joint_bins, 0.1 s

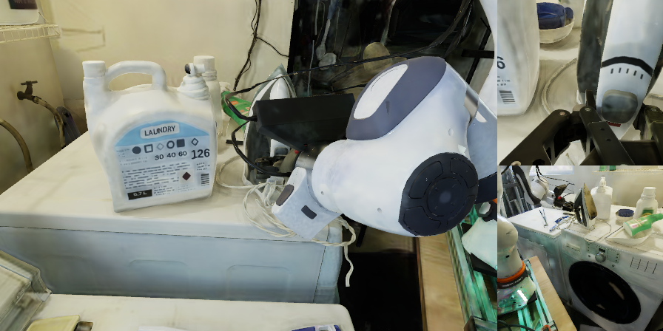R joints 19 14 35 -124 -72 94 -42, 481 245 103, 62 -69 -38, -74 -67 1, 36. Camera 334 719 358, 34 -81 -48, -91 -41 4

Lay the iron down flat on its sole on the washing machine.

128 128 128 128 128 128 128 0
